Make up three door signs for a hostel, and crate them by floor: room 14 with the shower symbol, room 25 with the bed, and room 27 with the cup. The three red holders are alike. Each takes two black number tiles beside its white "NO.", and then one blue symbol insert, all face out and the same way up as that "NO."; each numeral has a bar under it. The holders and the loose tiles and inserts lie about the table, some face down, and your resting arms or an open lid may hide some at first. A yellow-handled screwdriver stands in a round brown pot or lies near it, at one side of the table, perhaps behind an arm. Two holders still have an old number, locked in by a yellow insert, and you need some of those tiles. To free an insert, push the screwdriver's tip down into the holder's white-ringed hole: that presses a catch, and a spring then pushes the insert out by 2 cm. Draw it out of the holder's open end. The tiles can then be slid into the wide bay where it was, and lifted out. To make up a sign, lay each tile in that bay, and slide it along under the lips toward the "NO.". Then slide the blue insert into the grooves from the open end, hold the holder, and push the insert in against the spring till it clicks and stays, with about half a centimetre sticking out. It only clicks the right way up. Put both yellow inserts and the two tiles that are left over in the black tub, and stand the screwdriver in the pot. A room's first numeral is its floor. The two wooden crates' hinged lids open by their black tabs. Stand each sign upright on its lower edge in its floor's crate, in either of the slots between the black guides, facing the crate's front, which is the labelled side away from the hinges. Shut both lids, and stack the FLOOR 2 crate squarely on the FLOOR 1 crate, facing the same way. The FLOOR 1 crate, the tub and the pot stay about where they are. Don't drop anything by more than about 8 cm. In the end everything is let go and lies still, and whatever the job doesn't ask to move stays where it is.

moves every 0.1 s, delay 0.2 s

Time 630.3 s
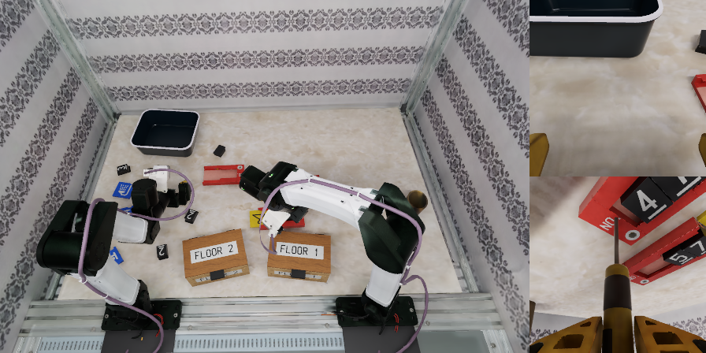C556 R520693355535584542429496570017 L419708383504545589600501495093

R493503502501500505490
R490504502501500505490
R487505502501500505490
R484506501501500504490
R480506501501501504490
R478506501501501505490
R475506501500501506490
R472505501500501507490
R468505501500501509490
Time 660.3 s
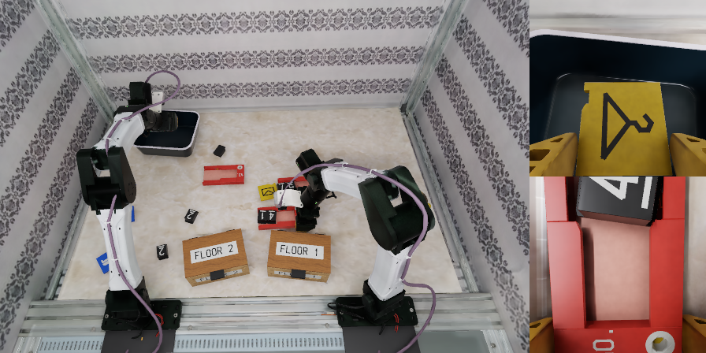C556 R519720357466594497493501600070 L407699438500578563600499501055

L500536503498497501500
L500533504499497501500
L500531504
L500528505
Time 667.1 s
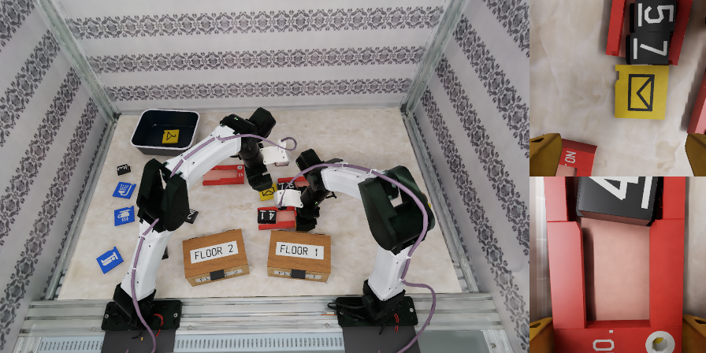C556 R519720357466594497493501600070 L493701383522597511523506403076

L500529486492502502500
L500527487492501502500
L500524487492501502500
L500524487492501502500
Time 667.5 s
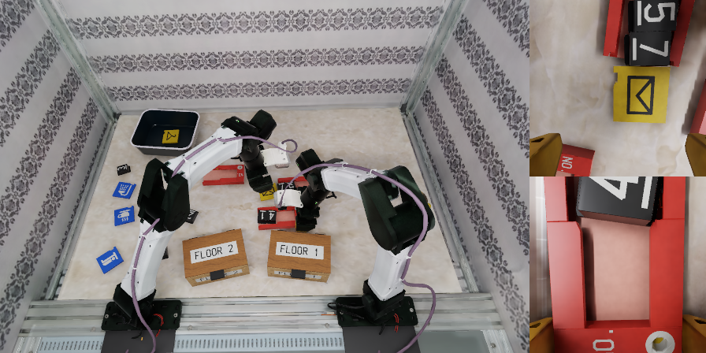C556 R519720357466594497493501600070 L494703382521597511522506403076

L500522488493501502500
L500516491495501502500
L500507496
hold
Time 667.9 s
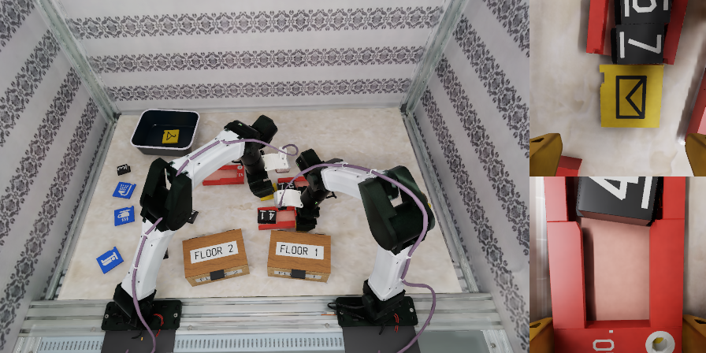C556 R519720357466594497493501600070 L494708380520598505521501402076

L499498500
L499498501
L499498501
L499498501
L499498501
L499498501
L499498501
L499498501
L499498501
L503503503501500499491
L507509505502499498491
L508515504502499499495
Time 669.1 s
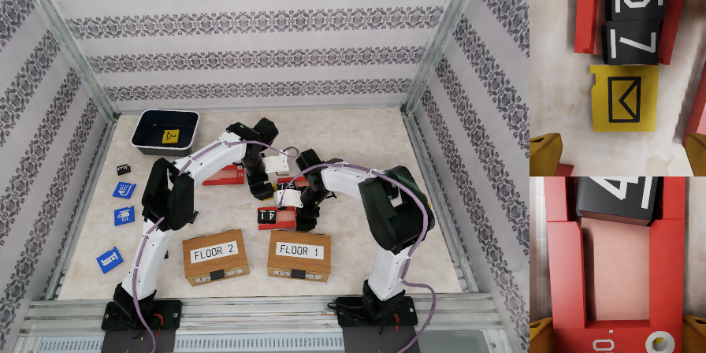C556 R519720357466594497493501600070 L494710379520598504521499402074

L508520503
L507523500
L506522499
L505519499
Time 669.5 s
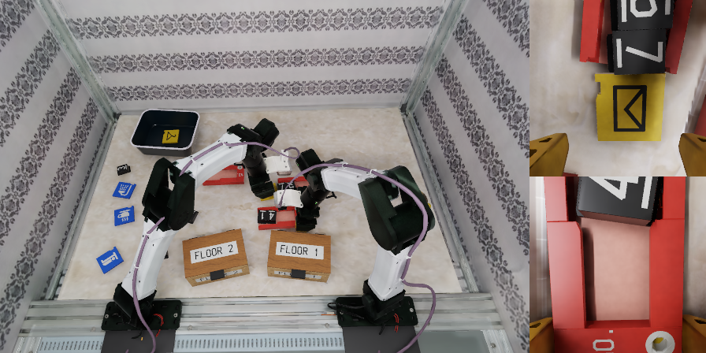C556 R519720357466594497493501600070 L495712380521598505521501402068

L503517499499499501500
L503516499
L502518498
L501518497498499502500
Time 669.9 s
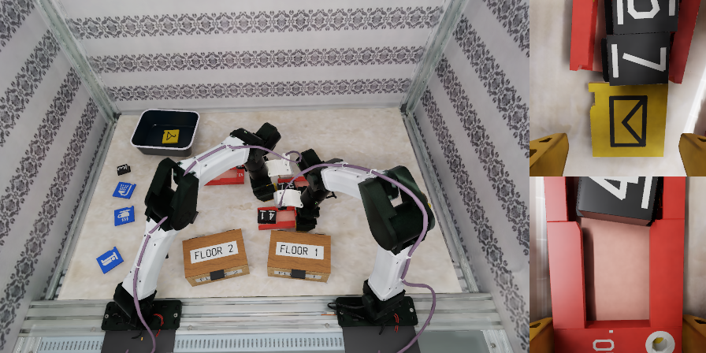C556 R519720357466594497493501600070 L496715380521598505520501402068

L501516497
L502512498
L502509498
L502507499
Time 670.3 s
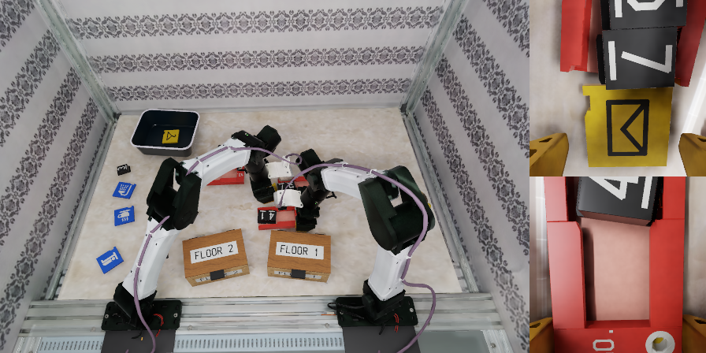C556 R519720357466594497493501600070 L496718380520598504520500402068

L502507499
L502506499
L502506499
L501505499
L500503500
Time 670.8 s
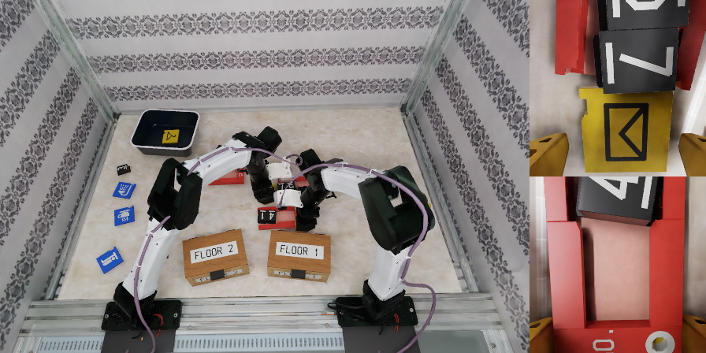C556 R519720357466594497493501600070 L497719379520598503521499402068

hold
hold
hold
L498501500
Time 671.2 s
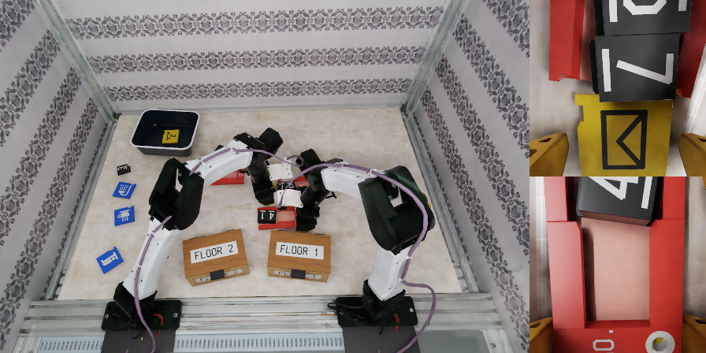C556 R519720357466594497493501600070 L497720379520598503521499402068

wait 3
L499499501501500501482
L499499501501500501482
L499499501500500500490
L499499500500500500494
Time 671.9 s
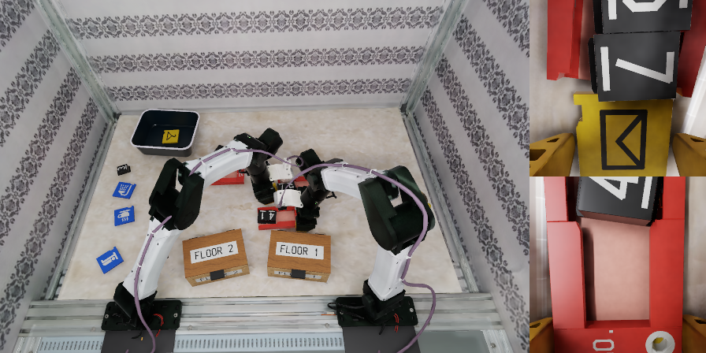C556 R519720357466594497493501600070 L497720379520598503521499402055

L499499500500500500494
L499500500500500500494
L497498502500500500504
L495497503
L492488498499499502500
L489478493497499504500
L489455499500497501500
L488433506504494499500
L479423524510491494500
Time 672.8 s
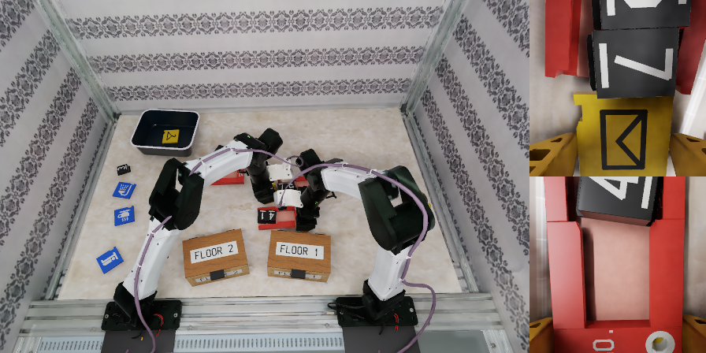C556 R519720357466594497493501600070 L495719378517599501521498402055

L480432523511492493500
L468434533513490492500
L465446532512490493500
L463454530512491494500
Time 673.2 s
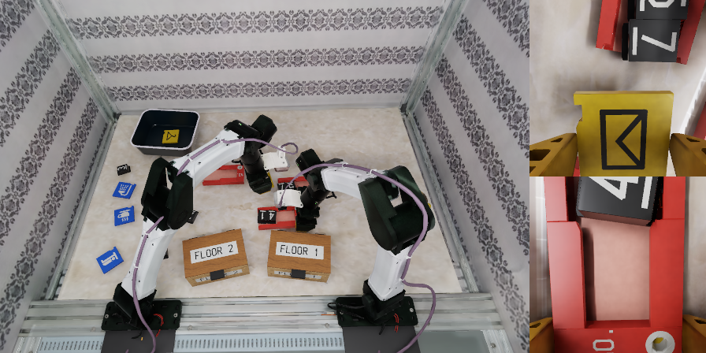C556 R519720357466594497493501600070 L492707383519598508527503404055

L462458528511491495500
L472463523511494495500
L474464525512495495500
L472464526513495495500
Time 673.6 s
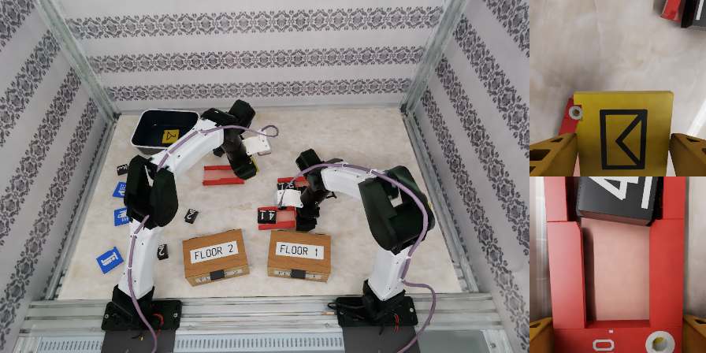C556 R519720357466594497493501600070 L479699391520597516538508408055

L467463530514494495500
L471463527513495495500
L471463528514495495500
L471465528515495495500
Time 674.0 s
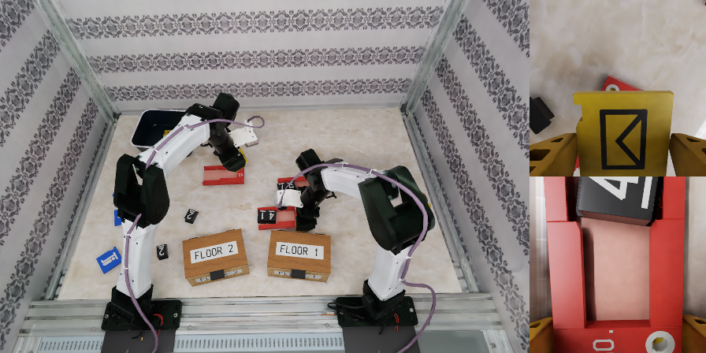C556 R519720357466594497493501600070 L469696398520595524547512412055

L467465531516495495500
L471466528515495496500
L470465530515495496500
L469466530516495497500
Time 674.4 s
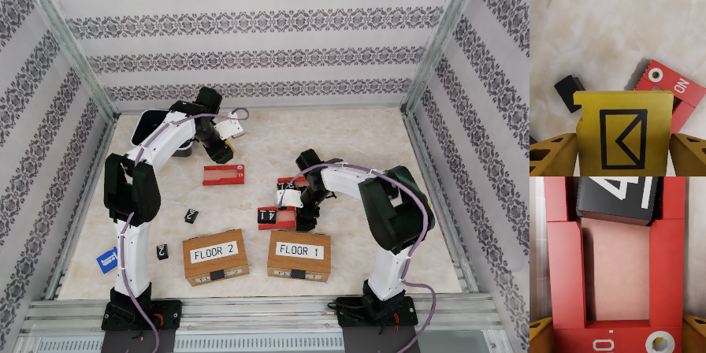C556 R519720357466594497493501600070 L460695404520593530552516416055

L466466531516495497500
L469467528515495497500
L468467529515495498500
L468469529516495498500
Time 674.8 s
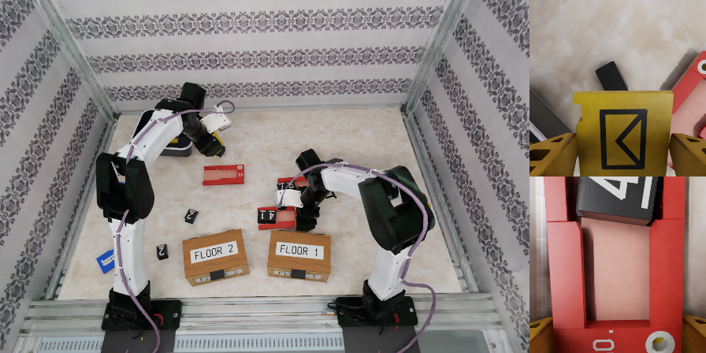C556 R519720357466594497493501600070 L448693412518591538560521423055

L464470532516494499500
L468472529515495499500
L467473530515494499500
L467475532515494500500
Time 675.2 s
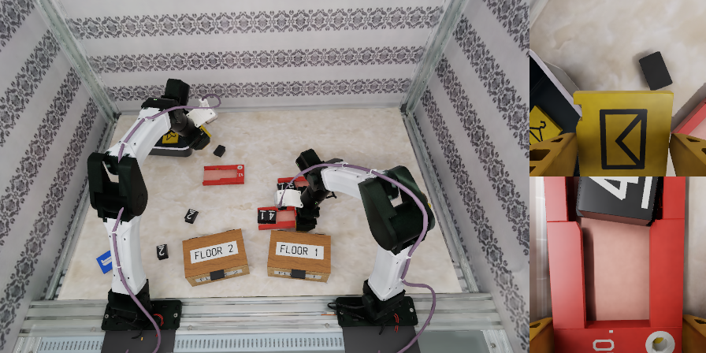C556 R519720357466594497493501600070 L438692418515588545566525429055

L463477535515493500500
L468479531514494500500
L466481534514494500500
L465481536514494501500
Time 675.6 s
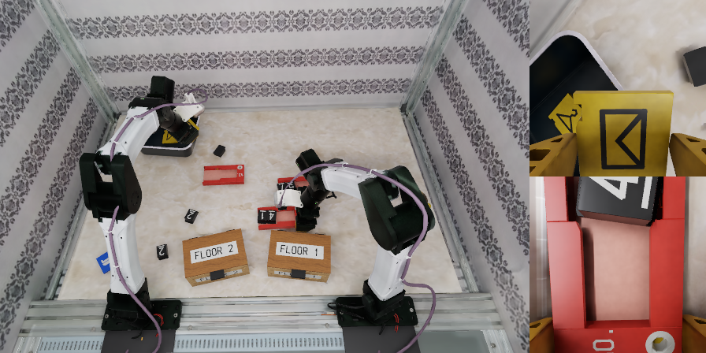C556 R519720357466594497493501600070 L428690423512585552571529436055

L461481540515493501500
L467479535514494501500
L466476536515493501500
L465474538517493502500
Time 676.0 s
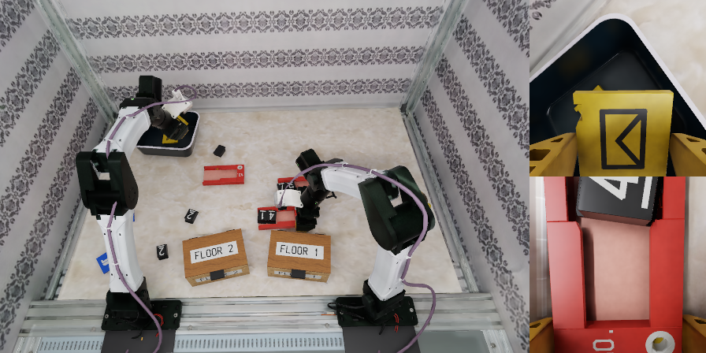C556 R519720357466594497493501600070 L418692430507582557576533443055

L462472543519491502500
L465474538517492502500
L464481537517491502500
L465487537518491501500
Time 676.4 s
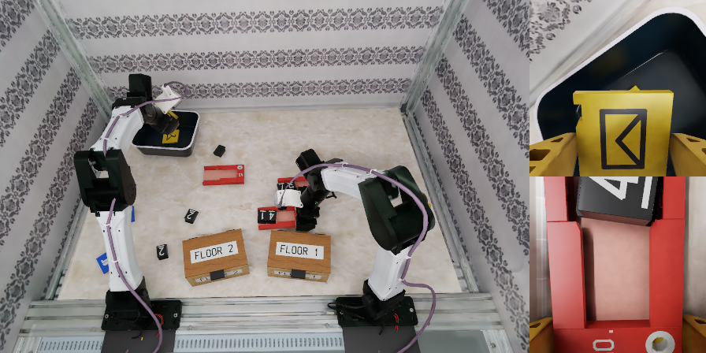C556 R519720357466594497493501600070 L408691437501578563579538451055

L462493539519490501500
L472503531516492501500
L483508521512495501500
L494509513509497500500
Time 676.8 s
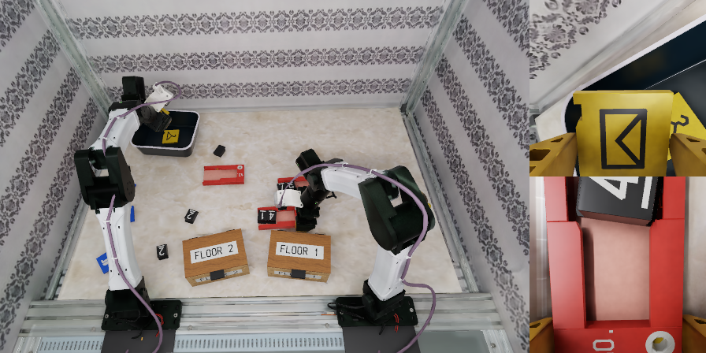C556 R519720357466594497493501600070 L401695443496573568581542459055

L498508511507499500500
L497502512507499500500
L496501511506499500500
L496501509506499500500
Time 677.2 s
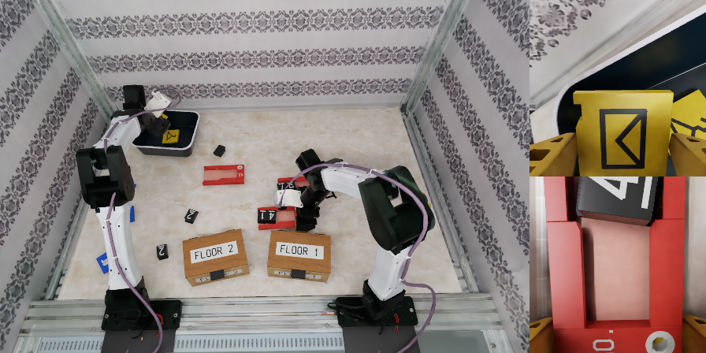C556 R519720357466594497493501600070 L398702444494572569582543462055

L497502508505499500500
L497503507505499500500
L497501508505499500500
L497500508505499500500
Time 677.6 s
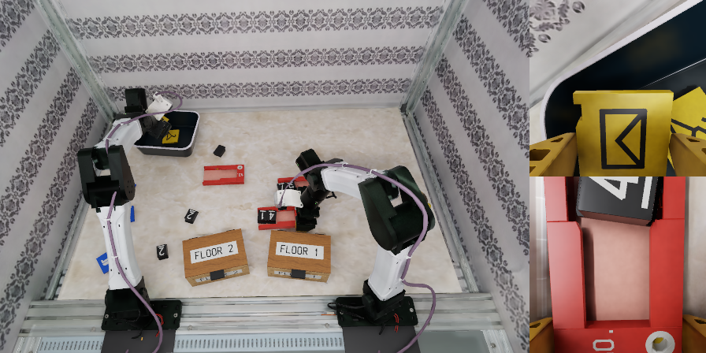C556 R519720357466594497493501600070 L398705444494572569582543462055

L497500508505499500500
L496499508505499500500
L497497508505499500500
L497495509505499500500
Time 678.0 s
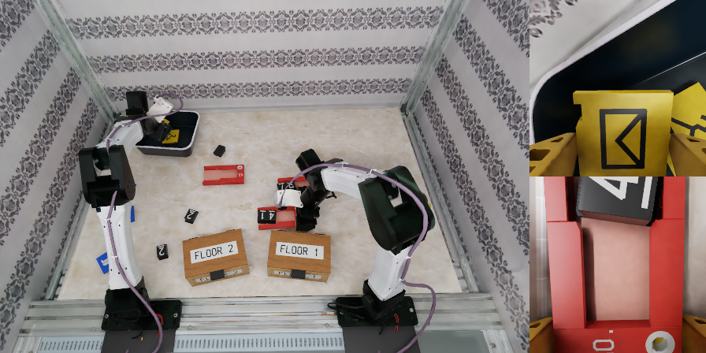C556 R519720357466594497493501600070 L398707443494573569582543462055

L497493509505499500500
L496493509505499500500
L497493509505499500500
L497492508505499500500
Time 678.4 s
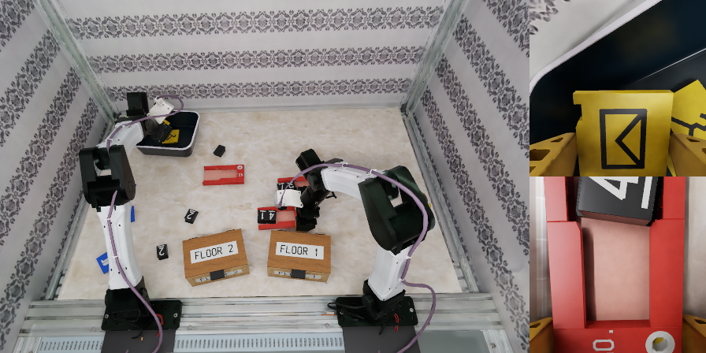C556 R519720357466594497493501600070 L398708443494573568582543462055

L498492507504499500500
L498493505503499500500
L499495503
L499496502
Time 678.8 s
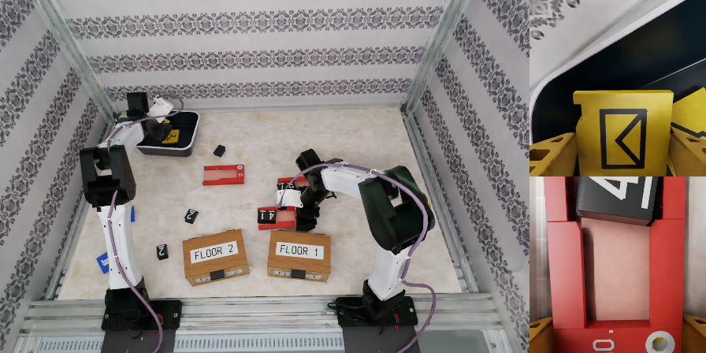C556 R519720357466594497493501600070 L398707445494571571582544463055

L500497502
L500497501
L500497501
L500497501
L500497501
L500497501
hold
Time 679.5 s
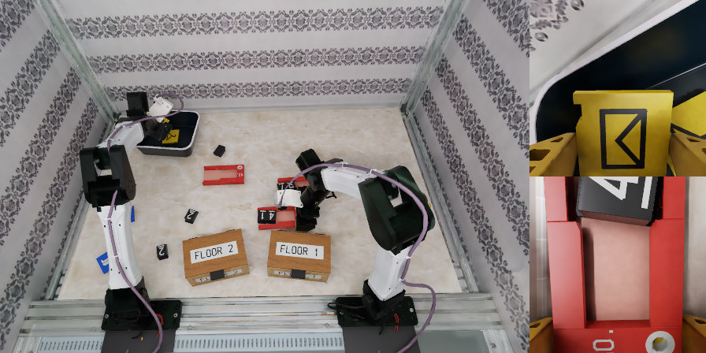C556 R519720357466594497493501600070 L398707445493570571582544464055

hold
hold
hold
L500501499500500500516
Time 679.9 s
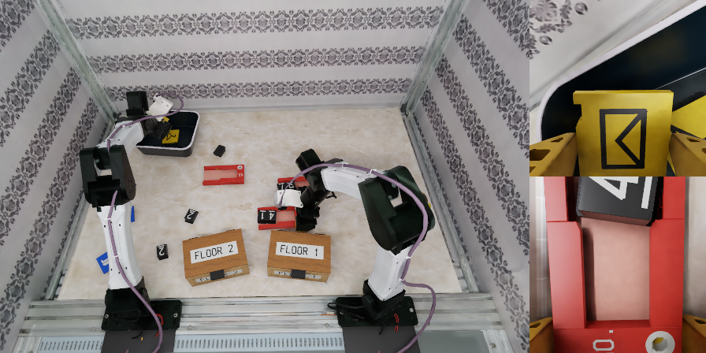C556 R519720357466594497493501600070 L398706446493570572582544464055

L500501499500500500516
L500501499500500500511
hold
hold
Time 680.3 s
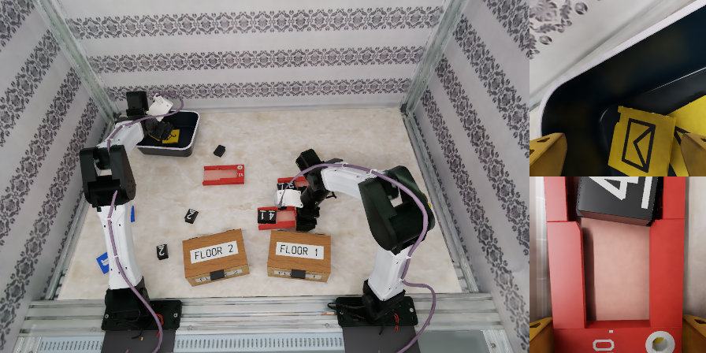C556 R519720357466594497493501600070 L398706446493570572582544464070

hold
L501497494496500499500
L501493488493499499500
L500475485491496496500
L499456484491493494500
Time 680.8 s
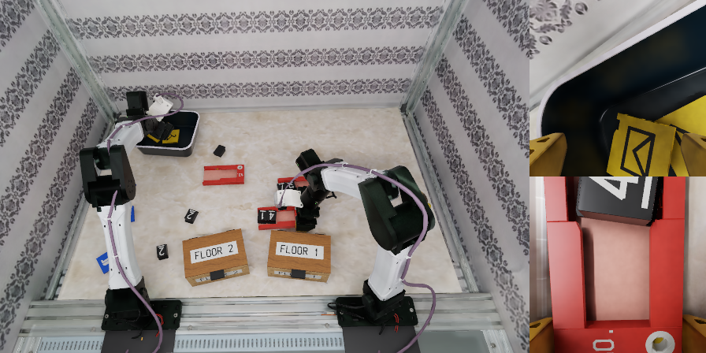C556 R519720357466594497493501600070 L398706445493570571582544464070

L490446477493487490492
L483447467493482487492
L477465452491479486495
L473470447492478487500
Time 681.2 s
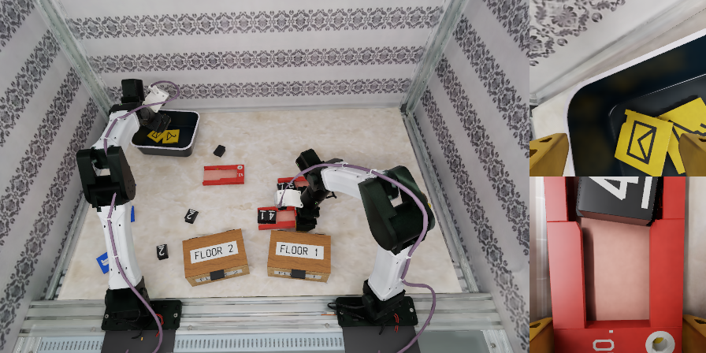C556 R519720357466594497493501600070 L398697444493574567587537468065

L478474455495483490500
L482482454493484490500
L484490453492484490500
L486495454491486490500
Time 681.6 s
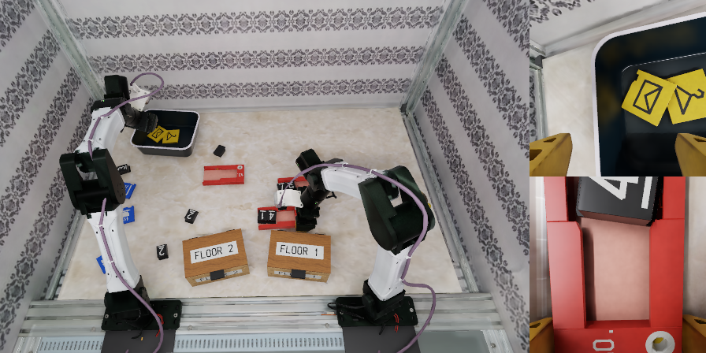C556 R519720357466594497493501600070 L390690433490578561595525484063

L484494450492485490500
L482491449493483490500
L486490454494486491500
L486493455494485491500
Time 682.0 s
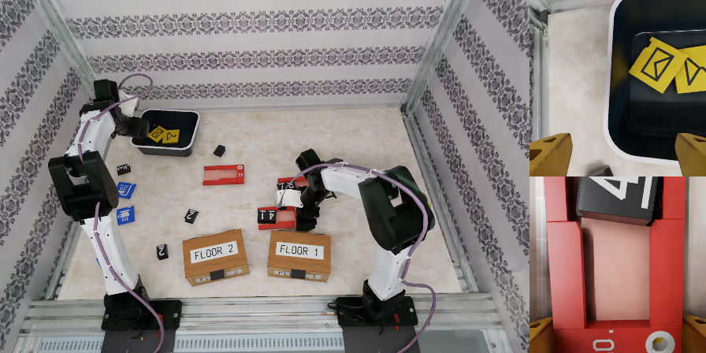C556 R519720357466594497493501600070 L385691422488583554599516497063

L485498453494484490500
L489501457494486491500
L487507457494484491500
L487509461495484491500
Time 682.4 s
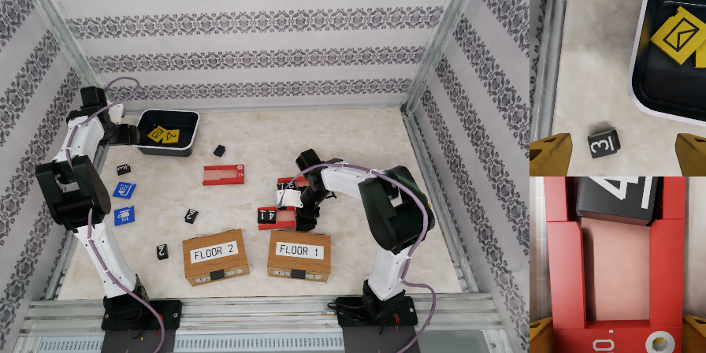C556 R519720357466594497493501600070 L378692410486587547599508514063

L491509465495486492500
L492510477497488493500
L495510486498491494500
L498511491498493495500
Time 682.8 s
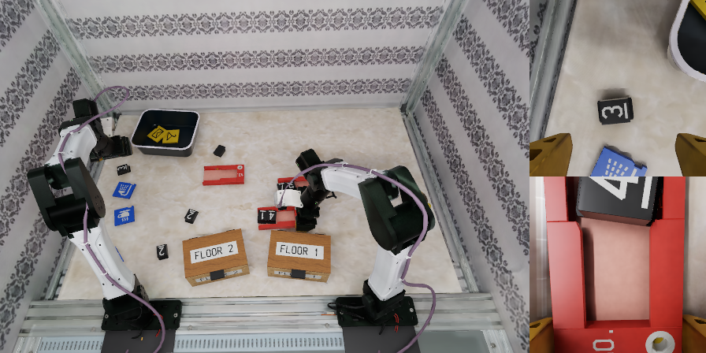C556 R519720357466594497493501600070 L374698402486591540596503527063

L498514493497494496500
L498516493497495496500
L499519493496497496500
L499520492495498497500
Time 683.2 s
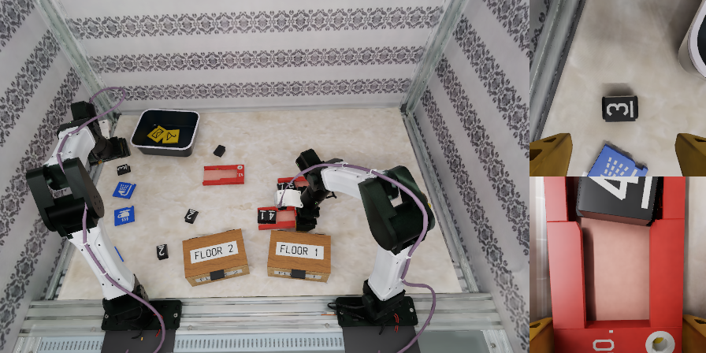C556 R519720357466594497493501600070 L373699401485591539594500534063

L500520492495500497500
L500520492495500498500
L500520492495501498500
L500519492495501498500
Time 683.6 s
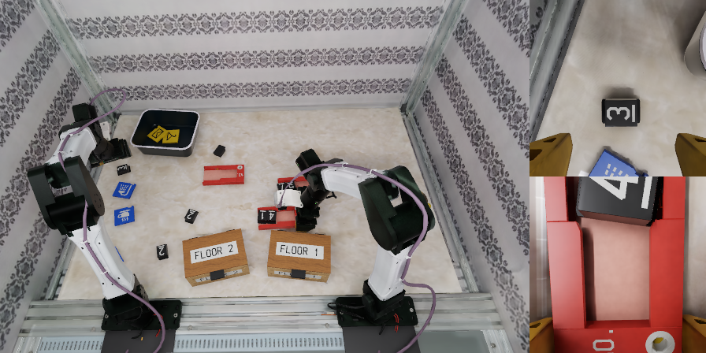C556 R519720357466594497493501600070 L372702402486591538594500535063

L501517491495501498500
L501514491496501498500
L501512490496501498500
L501511490496501498500
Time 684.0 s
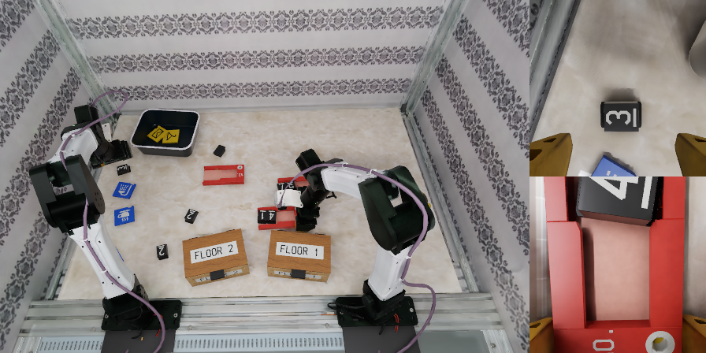C556 R519720357466594497493501600070 L372704402486591538594500535063

L501511490496501498500
L502511490496501498500
L502509491496501498500
L502505494497501499500
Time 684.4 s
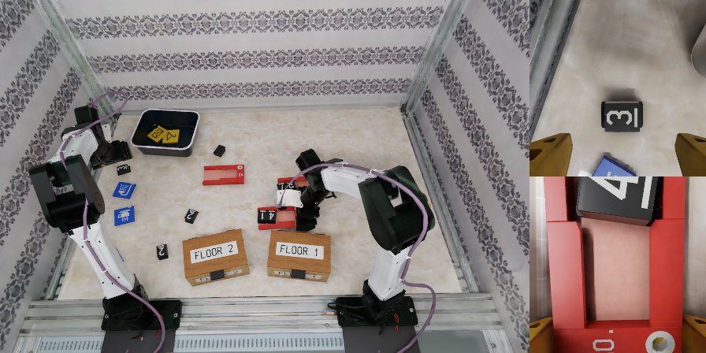C556 R519720357466594497493501600070 L372706401486592537593500536063

L502503496
L502503496
L502503496
L502503497
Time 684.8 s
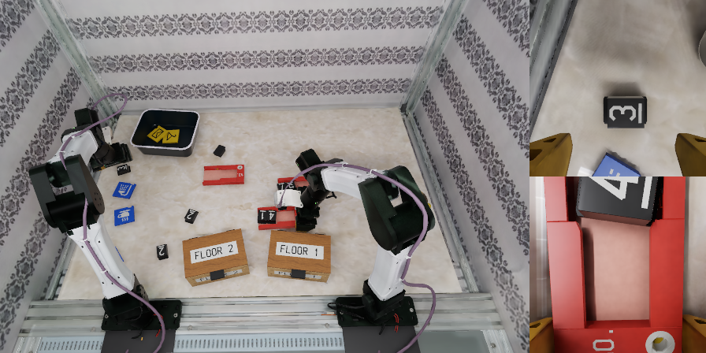C556 R519720357466594497493501600070 L372706401486592536593500536063

L502502497
L501502498
hold
hold
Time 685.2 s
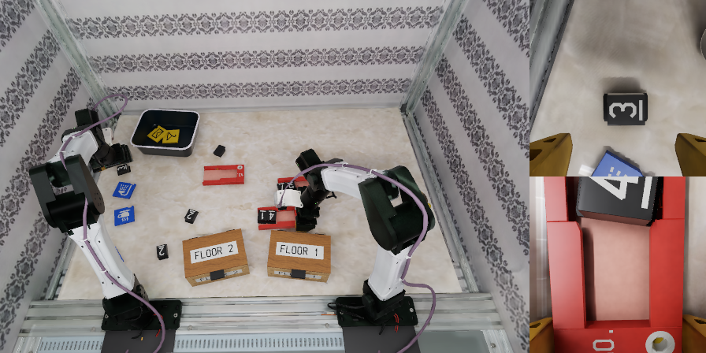C556 R519720357466594497493501600070 L372707400487593535594500535063

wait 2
L501504505502500500500
L502509510503499500500
L502515511503499500500
L501517513503499500500
L500514512504499500500
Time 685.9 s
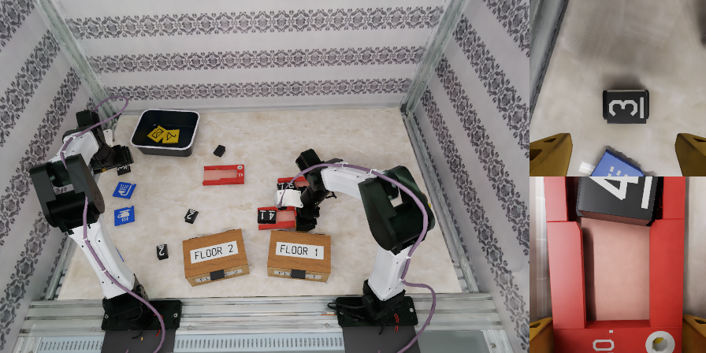C556 R519720357466594497493501600070 L372709399487593533594500535063

L499509512504499501500
L500504512505498501500
L500503512505498501500
L500504511504499500500
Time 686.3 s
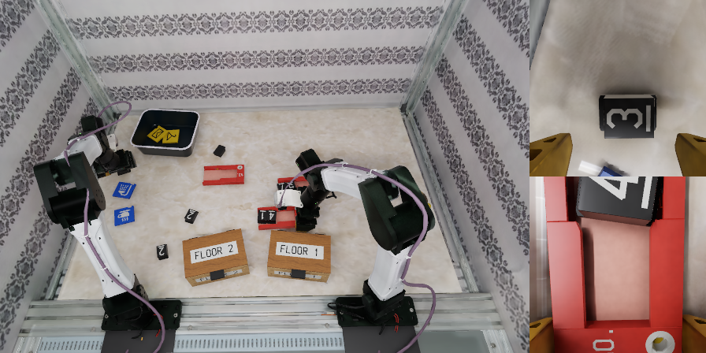C556 R519720357466594497493501600070 L372715400488594532594500535063

L500506510503499500500
L500507509
L500503510503499500500
L500498510504499501500
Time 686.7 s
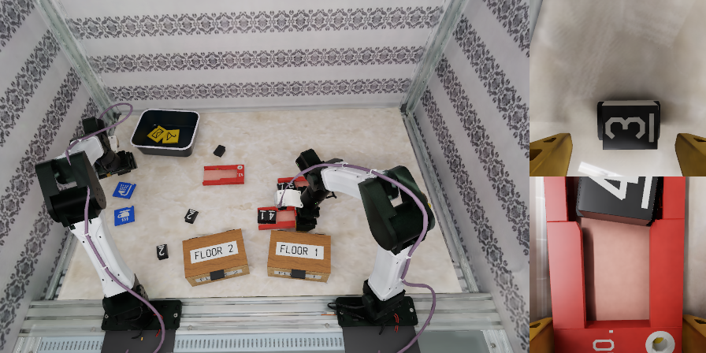C556 R519720357466594497493501600070 L372718400488594531594500535063

L500496510504499501500
L500495510505499501500
L500495510505499501500
L500495510505499501500
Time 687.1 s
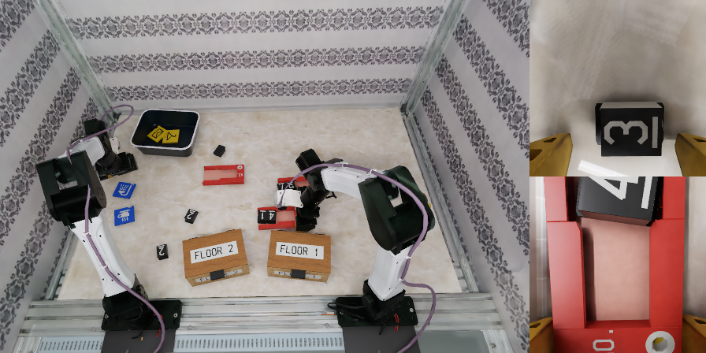C556 R519720357466594497493501600070 L372719400488594531594500535063

L501495508504499500500
L502497506
L502497504
L502498503
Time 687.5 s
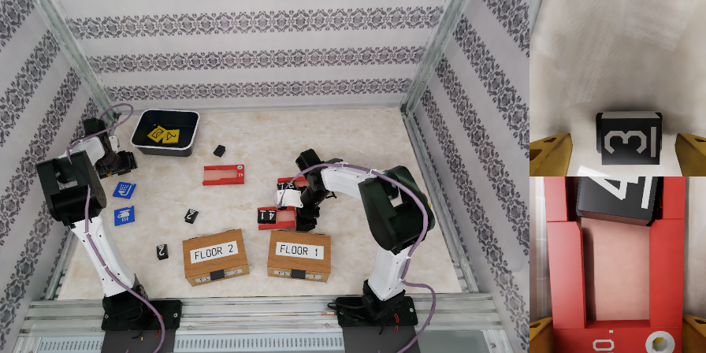C556 R519720357466594497493501600070 L371719402487593534593500536063

L502498502
L502498501
hold
hold
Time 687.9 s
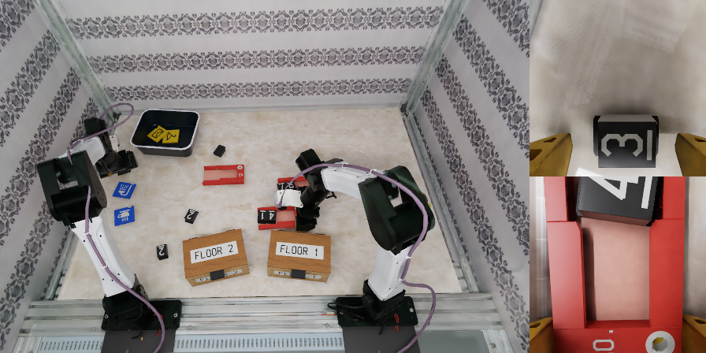C556 R519720357466594497493501600070 L372719403487593534593499536063

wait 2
L500499500500500500465
L500499500500500500465
L500499500500500501481
L499499500500500501494
L499499500500500501494
